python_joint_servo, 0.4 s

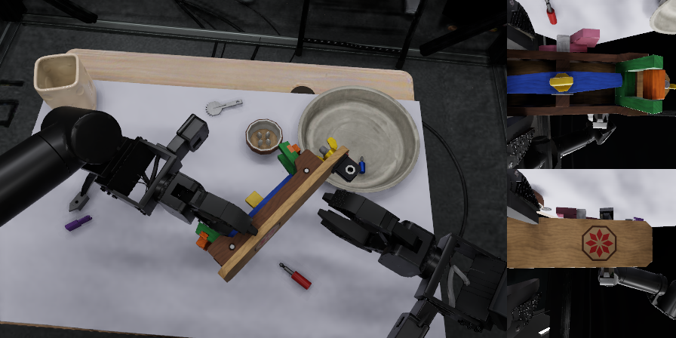R joints -94 -74 137 -128 36 6 -34, 365 -63 181, 45 89 -3, -5 6 100, 72. L joints -60 43 -73 -79 100 71 -57, 308 22 160, -42 -91 0, -6 3 100, 76. Camera 155 21 759, 41 3 -91, 7 -100 0
right.servo_j([-1.642, -1.286, 2.396, -2.239, 0.636, 0.102, -0.601])
right.gripper.move(0.072)
left.servo_j([-1.046, 0.745, -1.274, -1.378, 1.745, 1.246, -0.998])
left.gripper.move(0.076)

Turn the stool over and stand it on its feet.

right.servo_j([-1.582, -1.209, 2.360, -2.140, 0.619, 0.069, -0.687])
right.gripper.move(0.082)
left.gripper.move(0.035)
